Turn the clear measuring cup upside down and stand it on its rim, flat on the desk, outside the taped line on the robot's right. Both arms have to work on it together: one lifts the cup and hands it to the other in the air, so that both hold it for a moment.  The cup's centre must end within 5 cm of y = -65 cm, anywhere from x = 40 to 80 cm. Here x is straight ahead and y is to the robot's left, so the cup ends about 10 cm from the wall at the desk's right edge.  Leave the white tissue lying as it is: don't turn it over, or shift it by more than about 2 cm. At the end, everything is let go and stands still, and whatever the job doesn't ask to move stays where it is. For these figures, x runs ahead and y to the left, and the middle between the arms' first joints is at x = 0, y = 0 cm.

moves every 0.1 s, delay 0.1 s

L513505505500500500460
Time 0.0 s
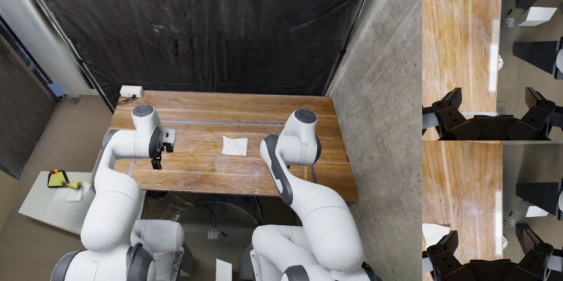C558 R570732371499600503493503400085e563651251 L441735376499600498499498400085e439650258

L526511510500500500460
L527511511500500500462
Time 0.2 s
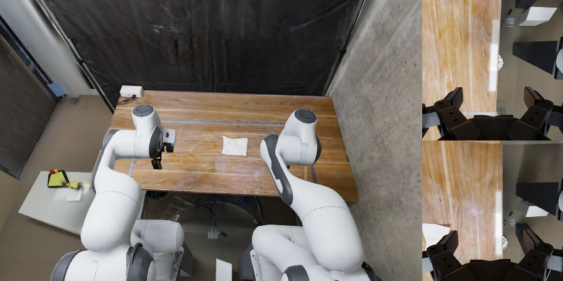C558 R570732371499600503493503400085e563651251 L442735376499600498498498400072e439650259

L535517514500500499472
L539521516500499499481
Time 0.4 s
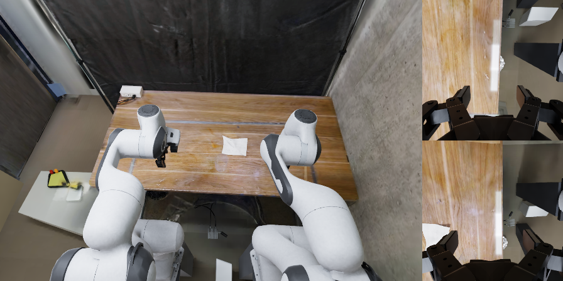C558 R570732371499600503493503400085e563651251 L446735377498600499497499400058e439649260

L544524518499499499491
L534520514
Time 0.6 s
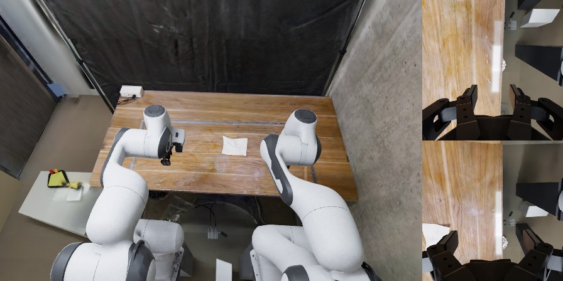C558 R570732371499600503493503400085e563651251 L452738379498600500497500400044e439648263

L535522515
L537522517
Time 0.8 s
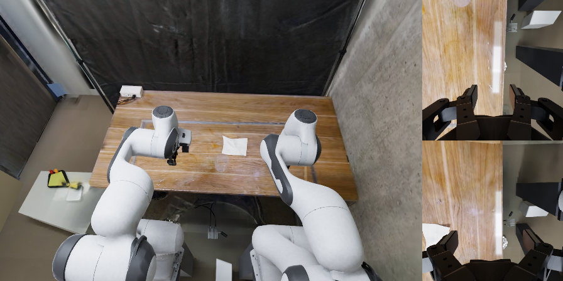C558 R570732371499600503493503400085e563651251 L457741380498600499496499400044e440647266

L542524519
L534519516
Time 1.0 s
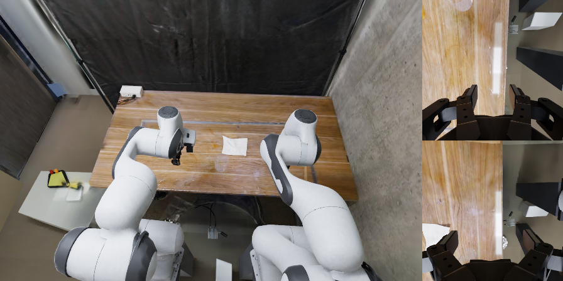C558 R570732371499600503493503400085e563651251 L460743381498600499496499400044e440646268

L536522516499498498500
L537523517
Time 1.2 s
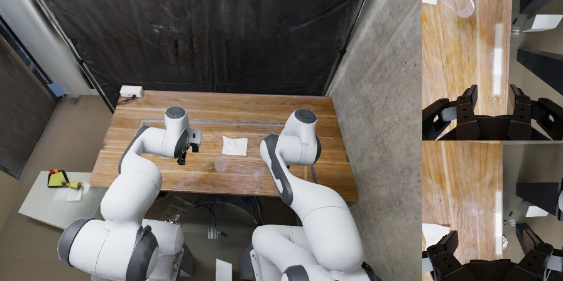C558 R570732371499600503493503400085e563651251 L465745383498600499496499400044e441645272

L542527518
L534522514
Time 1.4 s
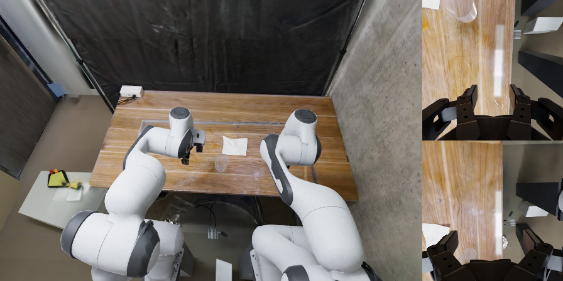C558 R570732371499600503493503400085e563651251 L470748385498600500496500400044e442644276

L536525515499499498500
L537527516
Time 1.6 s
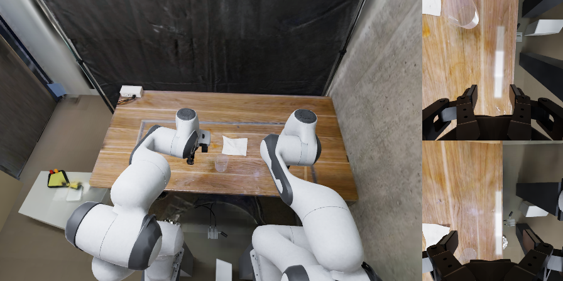C558 R570732371499600503493503400085e563651251 L476751386498600500496500400044e443643281

L541530517
L533525513
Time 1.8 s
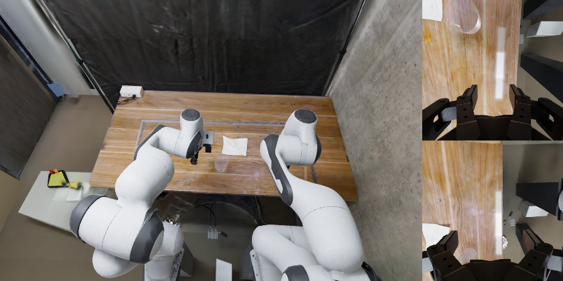C558 R570732371499600503493503400085e563651251 L479754388498600500496500400044e444643284

L534529513
L535531513
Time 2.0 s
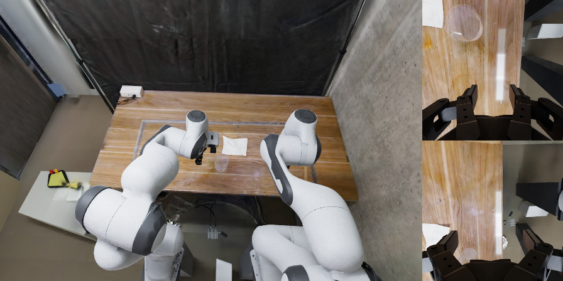C558 R570732371499600503493503400085e563651251 L484757389498600500495500400044e445642289

L536533514499499499500
L531529512
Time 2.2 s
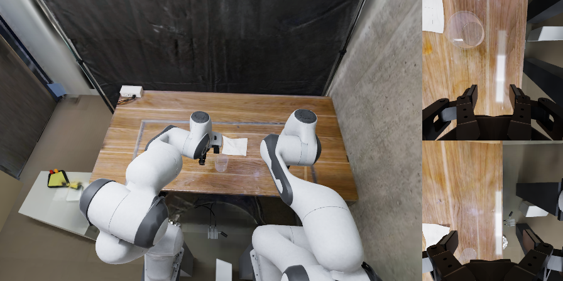C558 R570732371499600503493503400085e563651251 L489761390499600500496500400044e447642294

L527528511
L522526511
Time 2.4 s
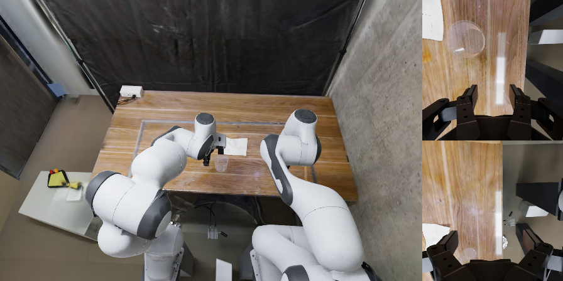C558 R570732371499600503493503400085e563651251 L493765391500600499495499400044e448642299

L518524511
L516522509
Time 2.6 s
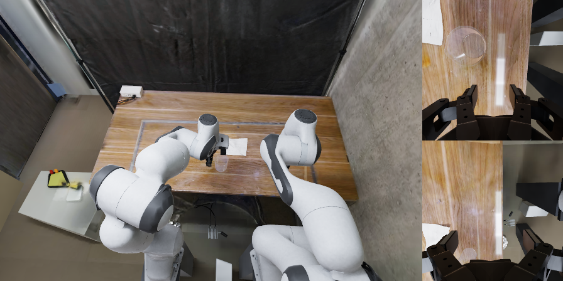C558 R570732371499600503493503400085e563651251 L496768392500600499496499400044e449643302

L514519508
L513517507
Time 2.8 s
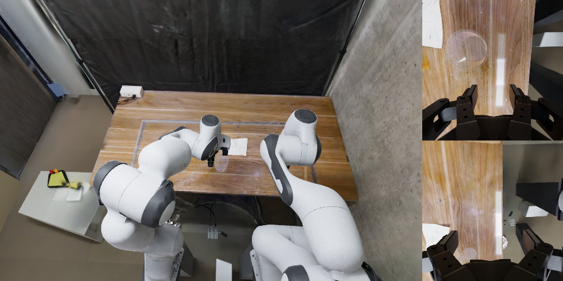C558 R570732371499600503493503400085e563651251 L497770392500600499496499400044e449643305

L512515507
L511514507501500500500
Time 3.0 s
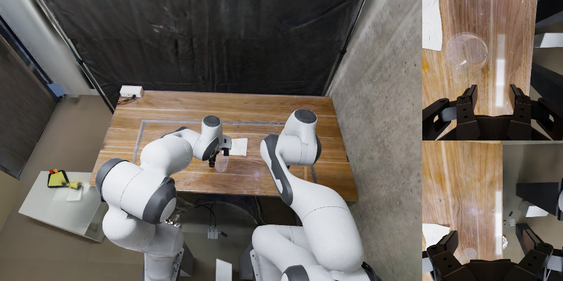C558 R570732371499600503493503400085e563651251 L499771393500600499496499400044e450644307

L510514506
L510514506
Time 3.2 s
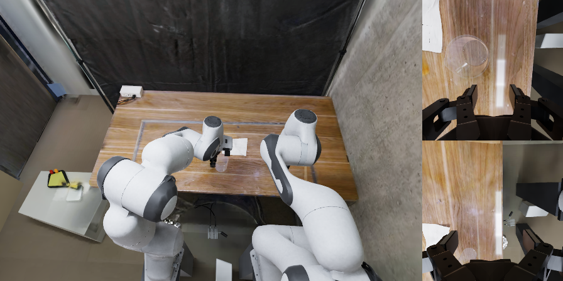C558 R570732371499600503493503400085e563651251 L499772393500600499495499400044e450644308

L508511505
L507509505
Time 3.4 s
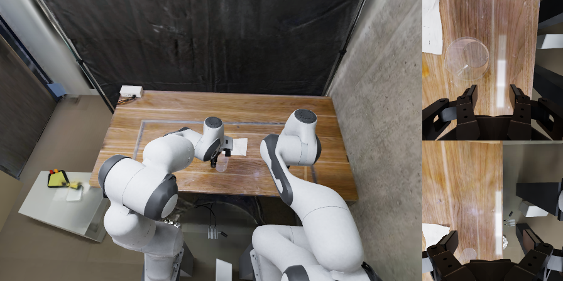C558 R570732371499600503493503400085e563651251 L500773393500600499495499400044e451644309

L505507504
L504506504
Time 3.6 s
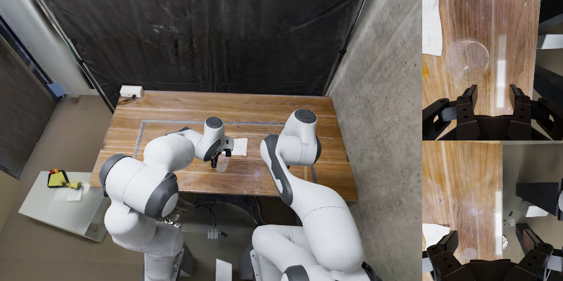C558 R570732371499600503493503400085e563651251 L501774393500600499495499400044e451644310

L504506504
L504506504
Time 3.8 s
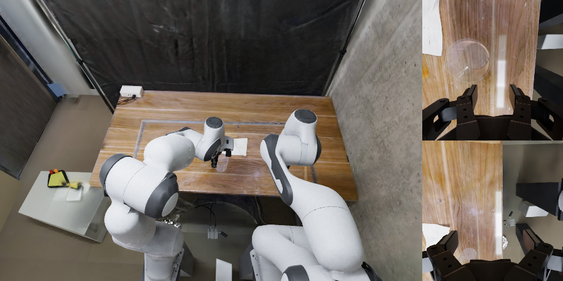C558 R570732371499600503493503400085e563651251 L501774393500600499495499400044e451644310

L503506503
L502505502
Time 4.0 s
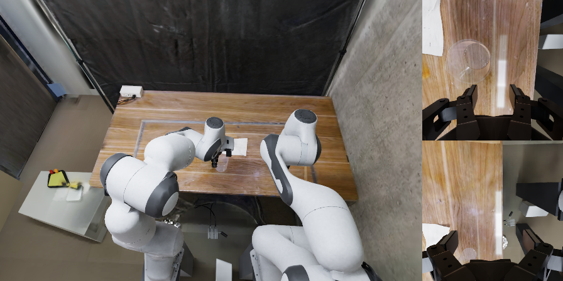C558 R570732371499600503493503400085e563651251 L501775394500600500495500400044e451645311

L501503501
hold
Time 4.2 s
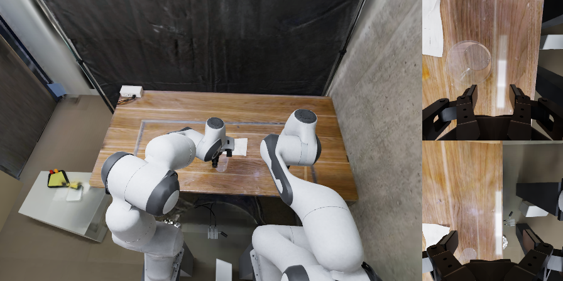C558 R570732371499600503493503400085e563651251 L502775394500600500496500400044e451645312

hold
hold
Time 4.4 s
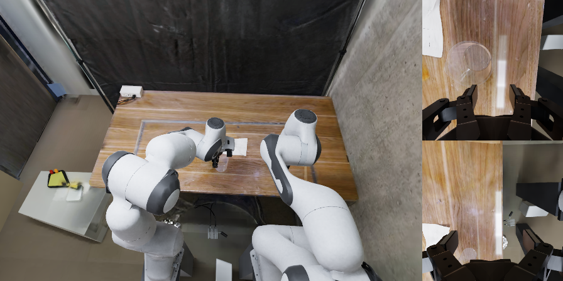C558 R570732371499600503493503400085e563651251 L502776394500600500496500400044e451645312

hold
hold
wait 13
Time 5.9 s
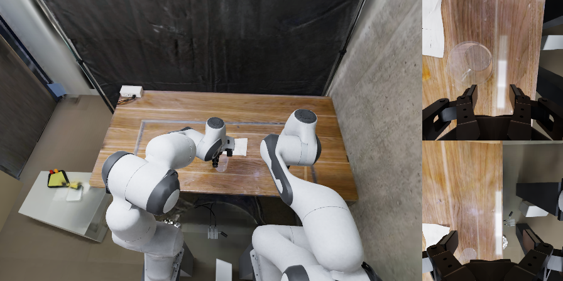C558 R570732371499600503493503400085e563651251 L502775394500600500496500400044e451645312

hold
hold
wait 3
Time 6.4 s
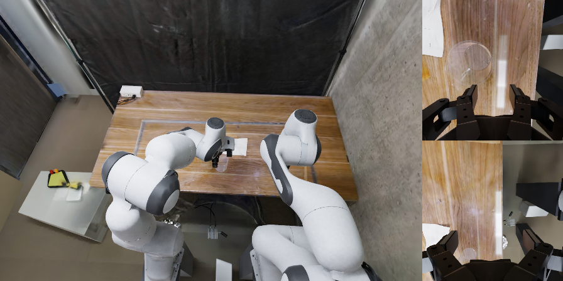C558 R570732371499600503493503400085e563651251 L502775394500600500496500400044e451645312

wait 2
L506504501
L512508502
L518515503
L524523504
